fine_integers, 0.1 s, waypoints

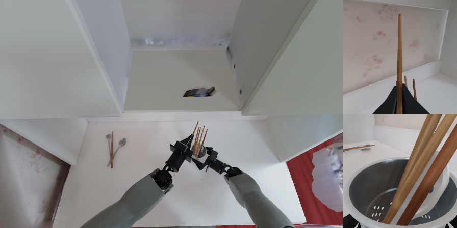R 478 -74 54, 57 82 -9, 82 -57 -1, 76. L 473 -25 270, 82 -56 4, -57 -82 1, 6. Base. Camera 163 60 943, 54 0 -84, 0 -100 0
47812,-7419,5419,-17243,-8923,-15730,7640,47345,-2477,27005,18316,-5603,19105,610,0,0,0

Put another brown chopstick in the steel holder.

47846,-7369,5439,-17256,-8846,-15709,6283,48152,-6875,26405,16779,-5210,20093,0,-32,74,-5
